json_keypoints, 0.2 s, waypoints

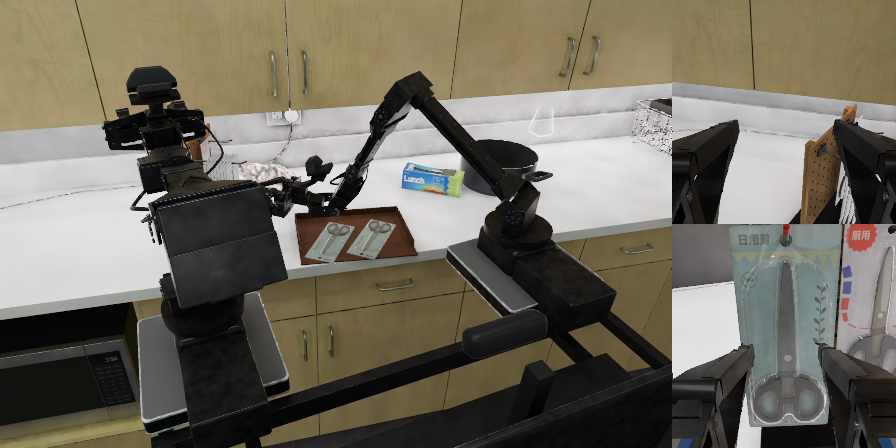R 473 108 183, 55 83 10, 83 -56 -1, 44. L 294 312 466, 100 7 5, 7 -100 0, 65. Camera -591 313 747, 79 -32 -53, -37 -93 0
{"right": {"points": [406.8, 9.3, 171.8, 446.7, 126.3, 183.6, 500.0, 90.5, 183.3]}, "left": {"points": [174.6, 303.6, 460.7, 297.1, 269.1, 466.2, 291.4, 354.1, 466.6]}}

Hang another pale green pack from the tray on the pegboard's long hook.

{"right": {"points": [400.4, -4.2, 178.0, 440.4, 112.9, 189.9, 494.6, 76.1, 190.5]}, "left": {"points": [174.6, 303.5, 460.6, 297.0, 268.9, 466.0, 291.4, 353.9, 466.4]}}
